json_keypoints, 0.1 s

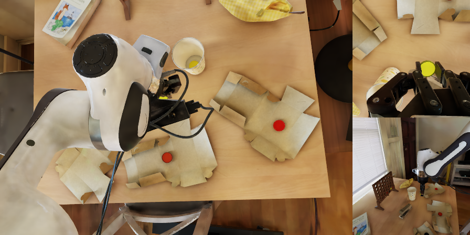R 600 13 145, 2 0 -100, -32 95 0, 30. Camera 459 -200 848, 12 24 -96, 2 -97 -24
{"arm": {"points": [597.6, 12.4, 264.6, 608.0, -11.1, 144.7, 591.7, 36.6, 144.5]}}

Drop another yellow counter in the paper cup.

{"arm": {"points": [636.3, -5.0, 271.7, 639.6, -14.6, 151.7, 633.0, 4.3, 151.7]}}
